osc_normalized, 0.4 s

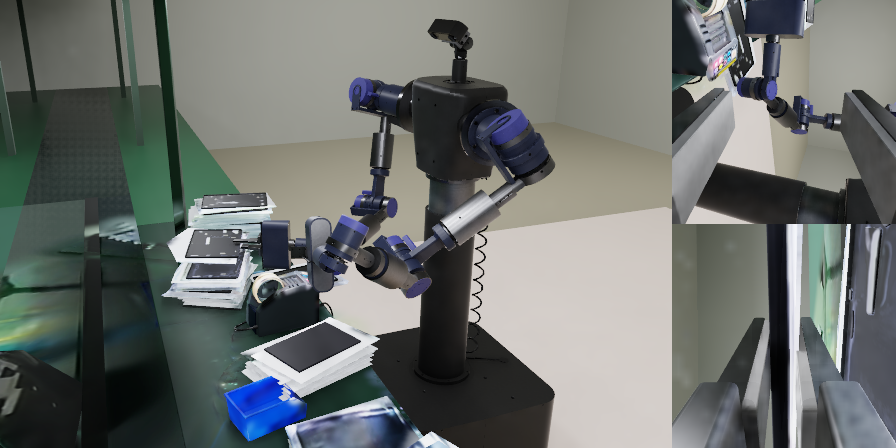R 576 -232 164, 90 -43 -1, 0 1 -100, 8. L 501 303 345, -15 -95 -27, -5 -27 96, 46. Camera 936 1677 930, -32 -88 -34, -94 34 0

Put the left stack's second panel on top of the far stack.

[-0.020, -0.038, -0.020, -0.013, 0.002, -0.047, 1.00, 0.000, 0.000, 0.000, 0.000, 0.000, 0.000, -0.01]
